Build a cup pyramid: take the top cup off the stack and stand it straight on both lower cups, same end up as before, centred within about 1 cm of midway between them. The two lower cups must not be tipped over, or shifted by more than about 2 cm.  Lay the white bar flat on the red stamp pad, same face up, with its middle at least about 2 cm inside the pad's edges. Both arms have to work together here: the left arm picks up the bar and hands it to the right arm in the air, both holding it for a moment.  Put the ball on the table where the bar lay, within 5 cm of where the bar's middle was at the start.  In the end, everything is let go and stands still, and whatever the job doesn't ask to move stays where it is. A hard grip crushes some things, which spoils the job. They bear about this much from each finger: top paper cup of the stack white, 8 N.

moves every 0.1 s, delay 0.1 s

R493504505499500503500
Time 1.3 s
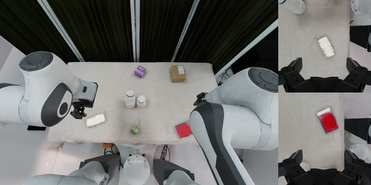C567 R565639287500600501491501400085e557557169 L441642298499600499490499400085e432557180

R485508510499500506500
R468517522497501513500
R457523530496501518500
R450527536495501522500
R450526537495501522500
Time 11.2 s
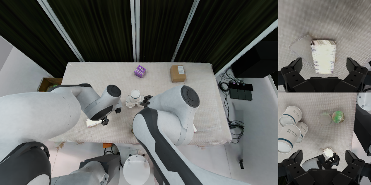C567 R501657293459591508482500402085e560550187 L439704298460590485536500407085e439553242

L494524501
L495518502
L497508502501501500460
L499504501500500500460
L500502500500500500460
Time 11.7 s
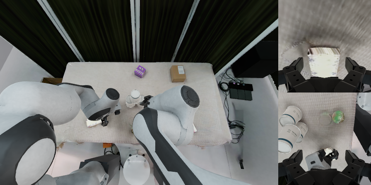C567 R501657293459591508482500402085e560550187 L437713297461591484537500407071e436557252

L500501501500500500460
L500501501500500500460
L499501501500500500460
L499501501500500500460
L499501501500500500460
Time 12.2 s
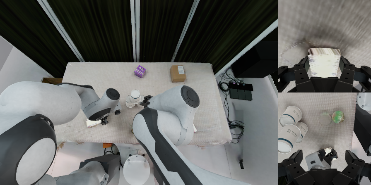C567 R501657293459591508482500402085e560550187 L437713297461591484537500407056e436556251

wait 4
L500491501500495500490
L500481500500489500490
L507457500500476500490
L515440497500466500490
L521448497499462499490
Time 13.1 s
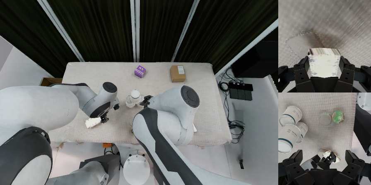C567 R501657293459591508482500402085e560550187 L439699298467591473566502425056e437553244

L521466497499461499490
L521483497498459499490
L522481499499460499490
L526478499500460499490
L528479497500460499490
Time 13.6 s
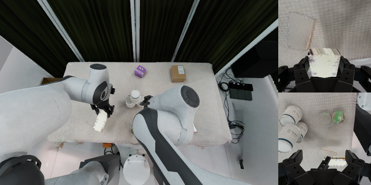C567 R501657293459591508482500402085e560550187 L451686297495591458599501490056e439550233

L529482496500460499490
L529482498500460500490
L529482498500460500490
L529481498501460499490
L529482498501460499490
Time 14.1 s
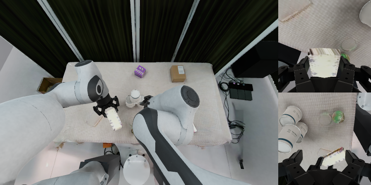C567 R501657293459591508482500402085e560550187 L464677297522590463584501555056e441549224

L530483497501460500490
L529484497501461500490
L528484499502463500490
L520489498501473500490
L513493498501483500490
